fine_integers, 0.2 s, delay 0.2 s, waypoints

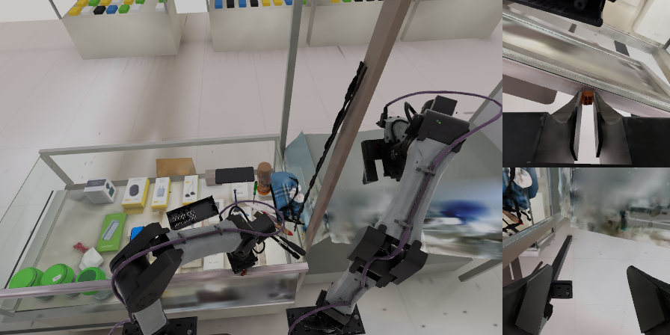R 273 -398 302, 47 2 -88, 2 -100 -1, 87. L 161 -6 18, 16 12 -98, 35 -94 -5, 13. Camera -118 -30 861, 63 -3 -77, -8 -100 -2
27348,-39817,30221,-30355,-188,-7512,8700,16142,-567,1761,-29956,-5294,-2744,1278

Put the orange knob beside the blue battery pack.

27339,-39799,30229,-30349,-184,-7511,8700,17365,2349,7761,-30390,-5418,-3143,610
